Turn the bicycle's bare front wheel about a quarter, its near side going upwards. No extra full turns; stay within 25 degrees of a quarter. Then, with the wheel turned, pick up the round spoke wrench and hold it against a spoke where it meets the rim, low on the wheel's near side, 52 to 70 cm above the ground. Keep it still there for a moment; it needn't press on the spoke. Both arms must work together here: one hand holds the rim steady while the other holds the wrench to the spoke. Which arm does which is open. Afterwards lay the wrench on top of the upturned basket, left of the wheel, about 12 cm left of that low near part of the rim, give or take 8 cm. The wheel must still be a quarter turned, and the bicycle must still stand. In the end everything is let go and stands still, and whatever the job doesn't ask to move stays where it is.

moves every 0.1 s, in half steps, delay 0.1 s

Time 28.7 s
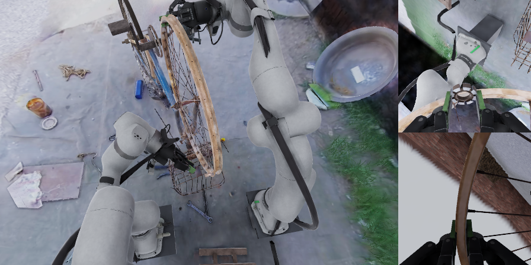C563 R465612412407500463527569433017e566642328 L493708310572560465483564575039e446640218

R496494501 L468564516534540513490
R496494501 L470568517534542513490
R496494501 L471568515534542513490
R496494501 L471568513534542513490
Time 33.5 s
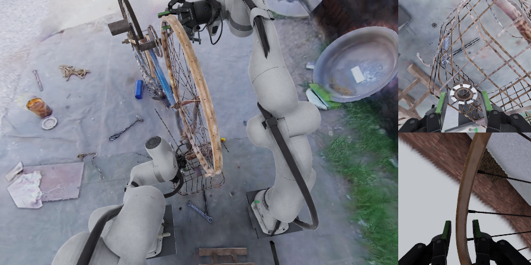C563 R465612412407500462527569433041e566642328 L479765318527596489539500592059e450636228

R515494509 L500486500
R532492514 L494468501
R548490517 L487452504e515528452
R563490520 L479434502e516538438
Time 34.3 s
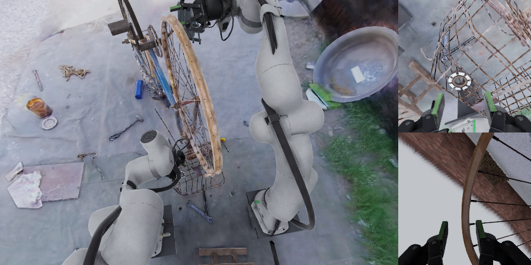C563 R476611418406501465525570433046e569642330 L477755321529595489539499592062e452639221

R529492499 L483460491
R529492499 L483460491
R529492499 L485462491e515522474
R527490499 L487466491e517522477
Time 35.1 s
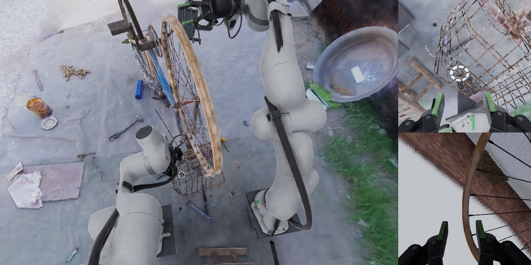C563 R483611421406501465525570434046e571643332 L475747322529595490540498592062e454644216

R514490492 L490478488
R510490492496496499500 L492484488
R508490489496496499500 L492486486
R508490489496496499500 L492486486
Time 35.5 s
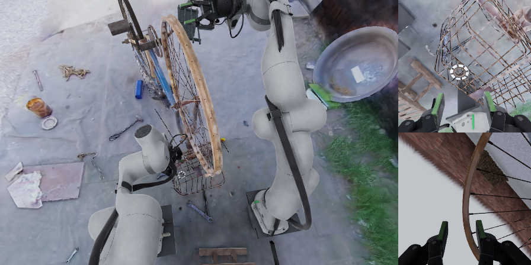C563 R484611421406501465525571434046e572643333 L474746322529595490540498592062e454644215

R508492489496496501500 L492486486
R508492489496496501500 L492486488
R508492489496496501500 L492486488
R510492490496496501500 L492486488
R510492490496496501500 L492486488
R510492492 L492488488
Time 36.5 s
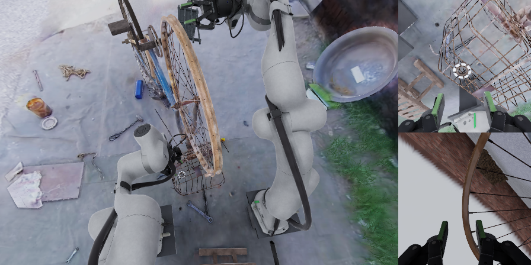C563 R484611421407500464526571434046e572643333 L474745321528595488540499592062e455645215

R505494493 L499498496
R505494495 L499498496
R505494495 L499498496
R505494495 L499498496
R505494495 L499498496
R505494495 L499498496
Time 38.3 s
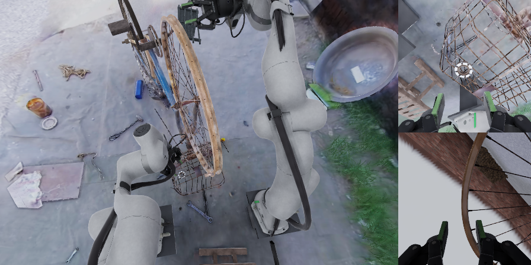C563 R484610420407500463526570433046e572643333 L473744321528595488540500592062e455645214

hold
hold
hold
hold
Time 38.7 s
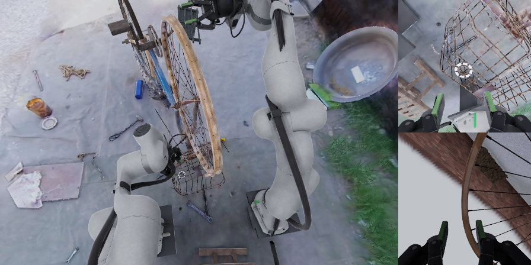C563 R484610420407500463526570433046e572643333 L473744321528595488540500592062e455645214

done
